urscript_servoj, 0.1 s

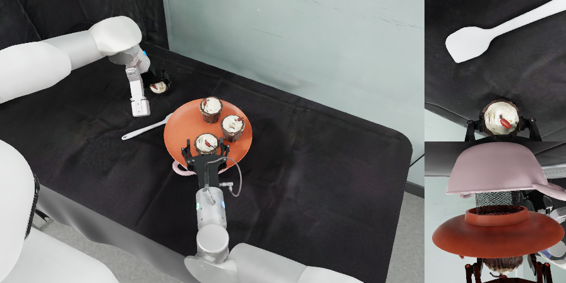R joints 68 43 -117 -110 -120 26 47, 451 -8 167, 83 54 -15, -54 84 2, 70. L joints -78 17 103 -29 31 -33 -36, 644 265 39, 35 -6 -93, -49 84 -24, 50. Camera 73 -227 871, 47 25 -84, 47 -88 0
servoj([1.1858, 0.7562, -2.0333, -1.9240, -2.0866, 0.4480, 0.8249]) # right
rq_move(5) # right
servoj([-1.3688, 0.3037, 1.7944, -0.4995, 0.5449, -0.5759, -0.6213]) # left
rq_move(78) # left

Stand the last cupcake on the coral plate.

rq_move(1) # right
servoj([-1.4207, 0.3635, 1.7772, -0.6102, 0.5160, -0.5594, -0.6911]) # left
rq_move(123) # left
